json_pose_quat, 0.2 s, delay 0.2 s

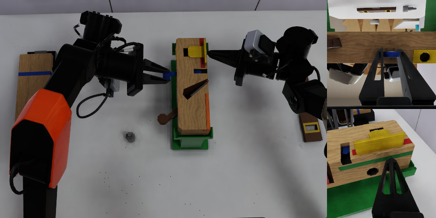R 450 -60 144, 29 94 -16, 95 -30 0, 0. L 398 48 141, -1 -88 -47, 100 -1 -1, 18. Camera 75 57 913, 30 0 -95, -2 -100 0
{"right": {"position": [0.450, -0.060, 0.144], "rotation": [0.385, -0.612, -0.450, -0.523], "gripper": 0.000}, "left": {"position": [0.398, 0.048, 0.141], "rotation": [0.361, 0.608, 0.603, -0.369], "gripper": 0.018}}

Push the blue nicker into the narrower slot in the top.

{"right": {"position": [0.449, -0.058, 0.143], "rotation": [0.387, -0.611, -0.452, -0.523]}, "left": {"position": [0.398, 0.038, 0.141], "rotation": [0.363, 0.610, 0.601, -0.368], "gripper": 0.000}}
